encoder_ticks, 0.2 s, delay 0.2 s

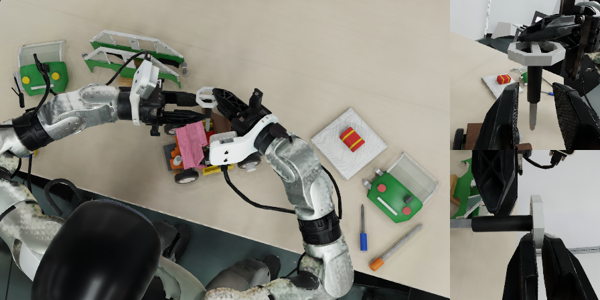R joints -57 -52 21 -9 3 -12 44, 331 -8 272, 41 89 -19, 30 6 95, 7. L joints -64 74 -50 -13 -100 13 -26, 306 17 250, 33 -94 -2, -90 -33 30, 28. Camera 55 -128 928, 28 11 -95, 36 -93 0
1399,1454,2287,1950,2086,1909,2551,7,1322,2892,1483,1896,913,2196,1757,28

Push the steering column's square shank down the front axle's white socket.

1399,1454,2287,1950,2086,1909,2551,0,1327,2836,1523,1908,937,2236,1799,27
